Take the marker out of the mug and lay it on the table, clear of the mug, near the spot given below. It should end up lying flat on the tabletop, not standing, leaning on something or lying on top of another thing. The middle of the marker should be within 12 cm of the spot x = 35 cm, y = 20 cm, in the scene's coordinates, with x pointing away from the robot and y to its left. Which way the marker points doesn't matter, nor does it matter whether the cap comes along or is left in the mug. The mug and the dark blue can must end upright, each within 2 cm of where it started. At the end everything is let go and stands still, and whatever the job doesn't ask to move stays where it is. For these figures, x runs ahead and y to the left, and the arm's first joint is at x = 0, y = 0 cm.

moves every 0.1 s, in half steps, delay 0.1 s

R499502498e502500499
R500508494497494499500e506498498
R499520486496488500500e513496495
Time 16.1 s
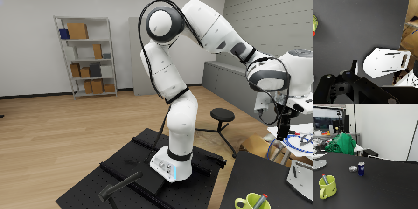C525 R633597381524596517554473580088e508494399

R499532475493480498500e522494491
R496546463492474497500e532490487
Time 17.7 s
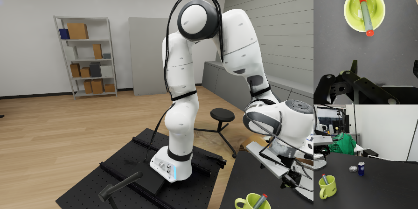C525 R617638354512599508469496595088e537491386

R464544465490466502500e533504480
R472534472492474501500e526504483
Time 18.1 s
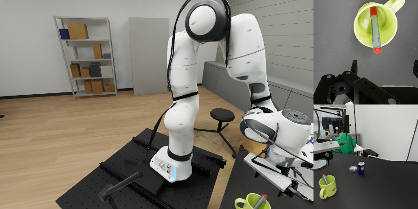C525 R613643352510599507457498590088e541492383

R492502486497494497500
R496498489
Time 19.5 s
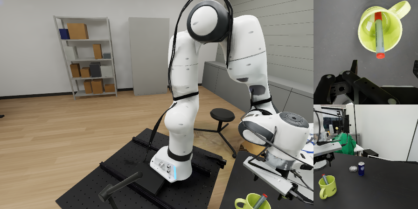C525 R612644350511599506456500590088e542492383

R500530500500500500460
R500538500498500501460
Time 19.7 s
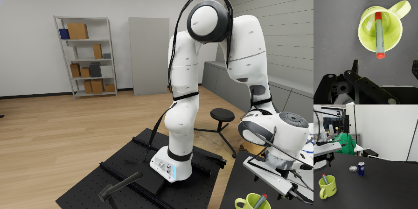C525 R612645350512599506456500590071e543492383

R502546499499500503465
R504546499500500504474
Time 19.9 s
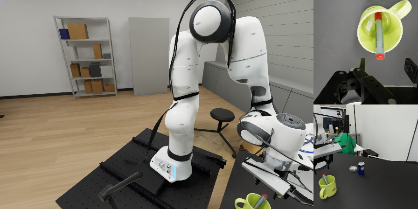C525 R612646351512599505456501590056e544492382

R506544498500500504483
R512536497501500502493
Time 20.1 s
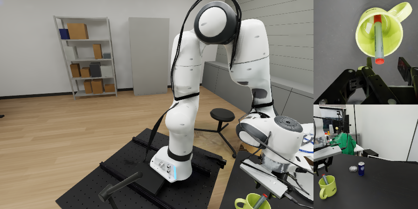C525 R611649351511599505456500590039e547493381

R516532498
R521530498
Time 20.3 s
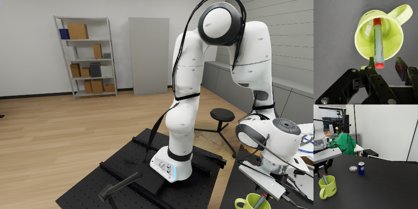C525 R610651350512599505457500590040e549494381

R522532500
R520530501
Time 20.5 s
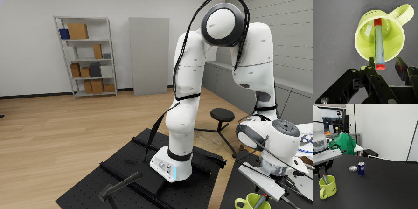C525 R611652350512599505457501590040e551494380

R519526499
R516520498
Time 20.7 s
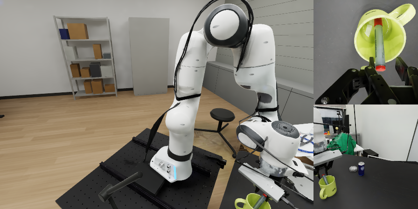C525 R611653351512599505456501590040e553495380

R516516498
R516512498
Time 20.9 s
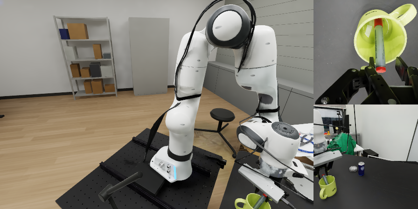C525 R611654351511599505456501590040e554495380

R516510498
R516510498
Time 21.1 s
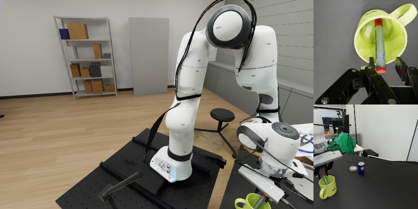C525 R612654351512599505456501590040e555495380

R513510499
R507508497
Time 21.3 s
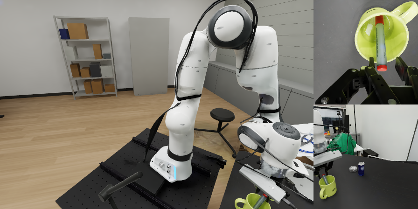C525 R613654351511599505456500590040e555496379

R503506497
hold
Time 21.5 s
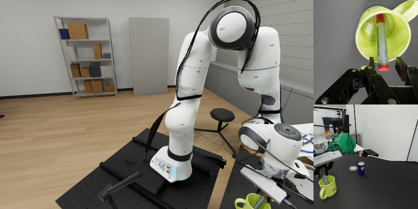C525 R613655350511599506456500590040e556496379

hold
hold
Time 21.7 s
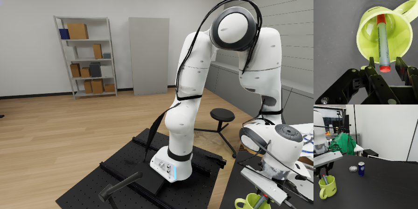C525 R613656350511599506456500590040e557496378

R499496503
R499496503
R498496501
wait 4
R498496501500500500460
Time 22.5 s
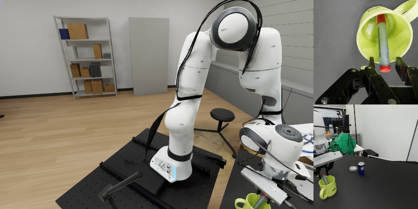C525 R613656350511599506456500590040e557496378

R498496501500500500460
R498496501500500500464
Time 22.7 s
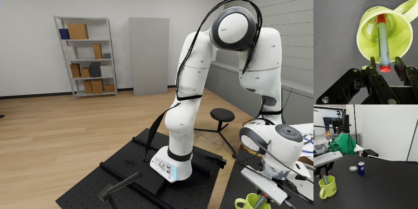C525 R613655350511599506456500590022e557496378

R498496501500500500474
R499492503500500500483
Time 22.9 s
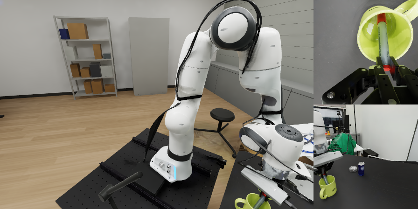C525 R614655350511599506456500590017e557496378

R499488503501500502484
R502468506501500502484
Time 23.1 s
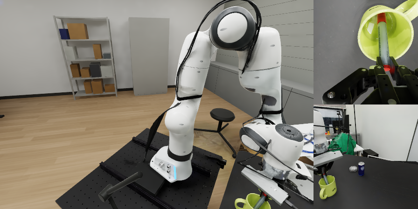C525 R614655350512599505456501590017e556496379

R504452509
R509422516
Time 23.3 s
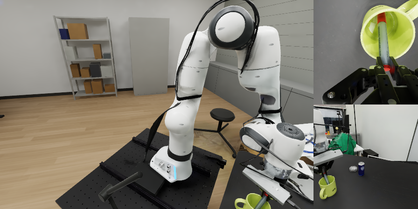C525 R615652349511599504455501590017e553495379

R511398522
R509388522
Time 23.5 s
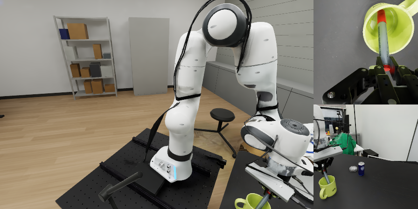C525 R617645350511599505455501589011e545493382

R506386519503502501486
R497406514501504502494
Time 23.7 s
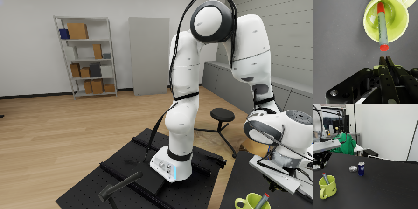C525 R619638351512599505455500589000e539491384

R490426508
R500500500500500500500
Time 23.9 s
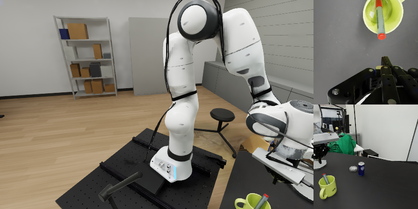C525 R619630352513599505455501589000e531491387

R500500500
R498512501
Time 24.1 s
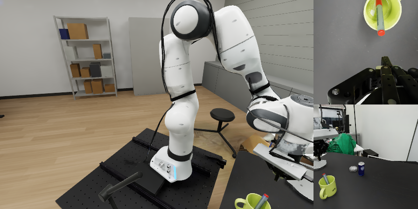C525 R619630352513599505455501589000e530491388

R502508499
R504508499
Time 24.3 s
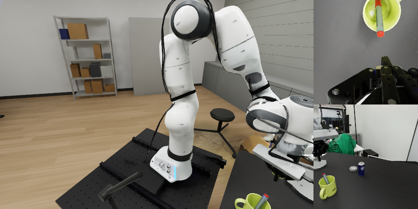C525 R619630352513599505455501589000e530491388

R504508499
R483526490501498502540
R460546481501496504540
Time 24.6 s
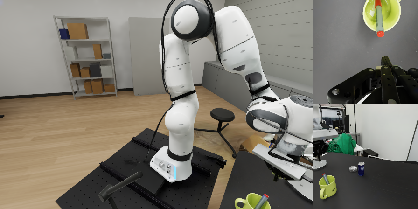C525 R619631352513599505455501589003e531491387

R462544481501496504537
R470564484501498502527
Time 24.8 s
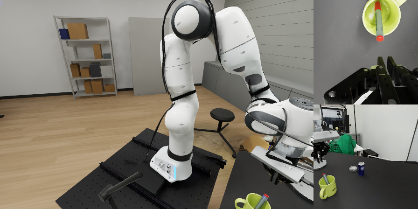C525 R614635350511599506453500588026e532491386

R485574489501498502518
R493566494501498502509
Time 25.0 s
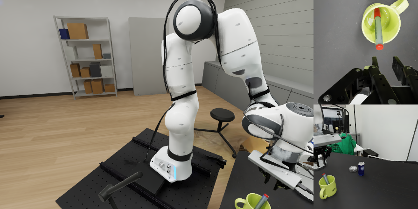C525 R613637349511599506453500588039e535491385

R499570498
R506564500
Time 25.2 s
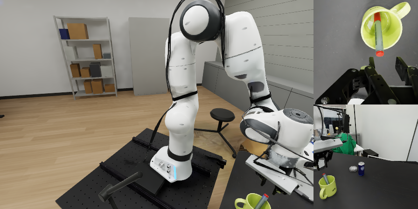C525 R612643349510599506453499588040e541492383

R510556498
R514550497
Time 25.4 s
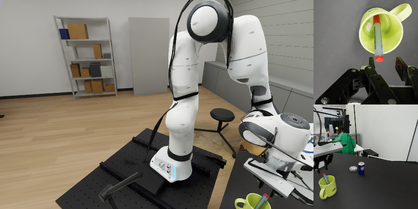C525 R611646350510599507453499588040e544492382

R516544496
R517538495
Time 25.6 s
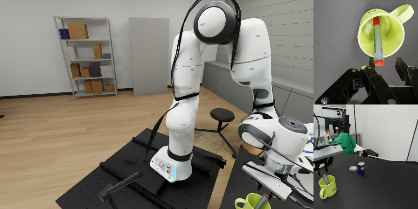C525 R611649350510599507453499588040e547493381

R518534497
R519530499
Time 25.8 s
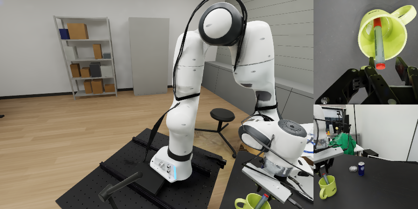C525 R612651349510599507453499588040e551494380

R518528502
R518528502
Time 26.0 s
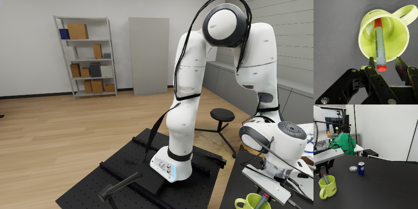C525 R612652349510599507452499588040e553495379

R515528500
R514522499
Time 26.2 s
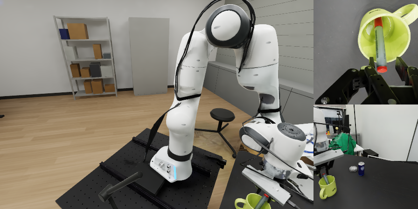C525 R612654350510599507452499588040e554495379

R514516497
R512512497
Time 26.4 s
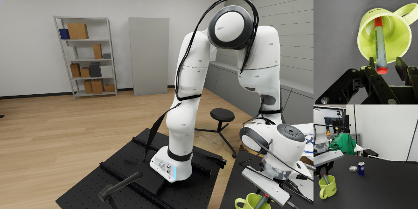C525 R612655350510599507452499588040e556496379

R512508497
R512508497
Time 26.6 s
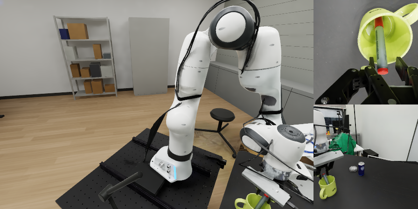C525 R613655350510599507452499588040e556496379

R512506497
R509506496
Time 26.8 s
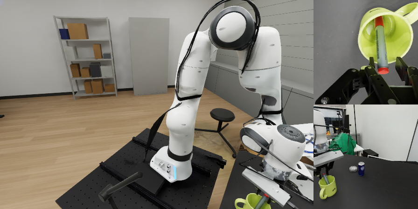C525 R613655350510599506452499588040e557496379

R506506498
R501504497
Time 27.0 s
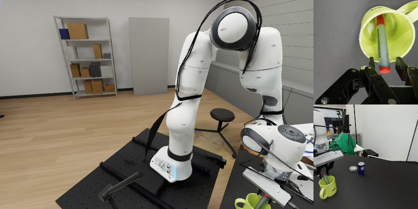C525 R614656350510599506452499588040e558496378

hold
hold
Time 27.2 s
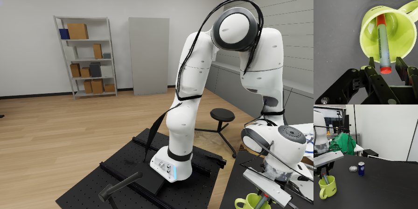C525 R614656350510599506453499588040e558497378

hold
hold
